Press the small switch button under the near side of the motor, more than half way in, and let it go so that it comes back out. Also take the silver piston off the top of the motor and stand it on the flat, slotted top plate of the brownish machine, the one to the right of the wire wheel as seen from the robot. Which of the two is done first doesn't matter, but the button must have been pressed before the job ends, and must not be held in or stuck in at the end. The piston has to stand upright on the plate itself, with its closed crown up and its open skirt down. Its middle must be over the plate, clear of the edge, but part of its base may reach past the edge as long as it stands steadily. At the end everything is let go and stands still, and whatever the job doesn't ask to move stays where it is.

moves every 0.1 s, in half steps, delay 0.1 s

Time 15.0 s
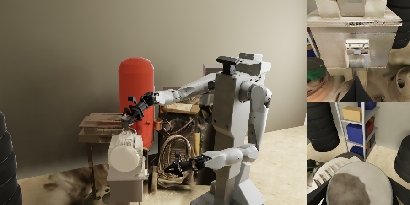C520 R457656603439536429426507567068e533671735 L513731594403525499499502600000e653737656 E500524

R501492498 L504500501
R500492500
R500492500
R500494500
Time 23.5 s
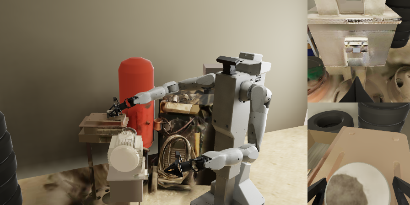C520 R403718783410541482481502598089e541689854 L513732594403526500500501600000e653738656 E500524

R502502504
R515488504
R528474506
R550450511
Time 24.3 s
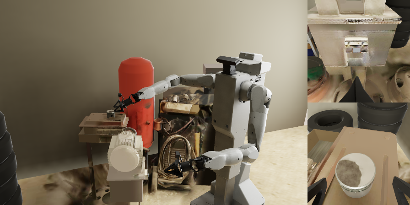C520 R414707787410541483482502598089e545672866 L513732594403526500500501600000e653738656 E500524

R542466505
R538464509
R541458512
R540456511
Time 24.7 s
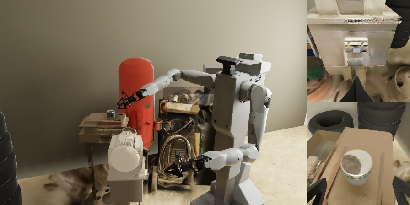C520 R421703788411542482481502598089e547661870 L513732594403526500500501600000e653738656 E500524

R528470509
R512482504
R503494500
hold
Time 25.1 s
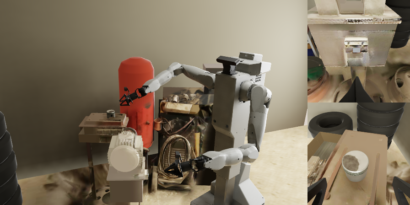C520 R426697790410541483481500598089e549648873 L513732594403526500500501600000e653738656 E500524

R502502497
R502502497
hold
hold
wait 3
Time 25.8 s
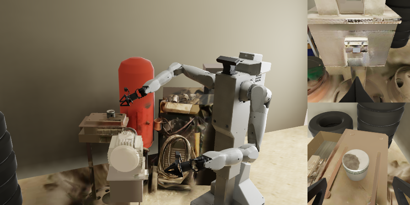C520 R426698789411541482481501598089e549649873 L513732594403526500500501600000e653738656 E500524

hold
hold
hold
hold
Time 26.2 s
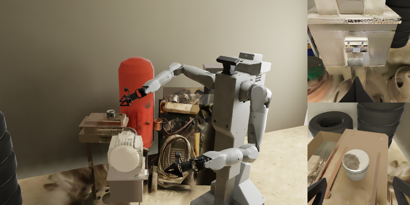C520 R426698789411541482481501598089e549649873 L513732594403526500500501600000e653738656 E500524

hold
R500496500
hold
hold
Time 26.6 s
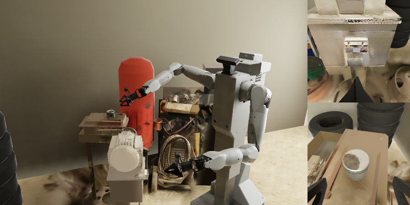C520 R426698789411541482481501598089e549649873 L513732594403526500500501600000e653738656 E500524

hold
hold
hold
hold
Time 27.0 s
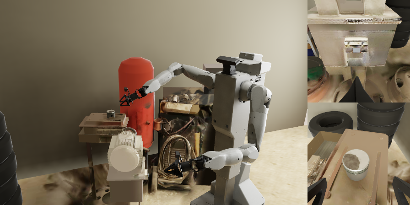C520 R426698789411541482481501598089e549649873 L513732594403526500500501600000e653738656 E500524

done
